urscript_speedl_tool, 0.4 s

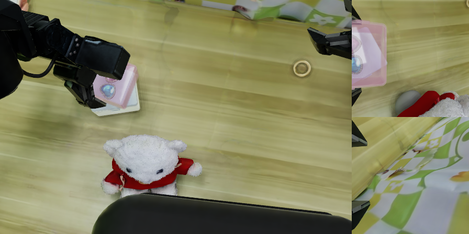R 261 679 275, -50 66 56, 75 0 66, 78. L -128 793 193, 41 90 -16, -35 0 -94, 86. Camera 920, 0 99 15, 100 0 0

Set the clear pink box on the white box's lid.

speedl(in_tool([0.000, 0.000, 0.000, 0.00, 0.00, 0.00]), a=5) # right
rq_move(69) # right
speedl(in_tool([-0.013, -0.002, 0.025, 0.00, 0.00, 0.00]), a=5) # left
rq_move(72) # left
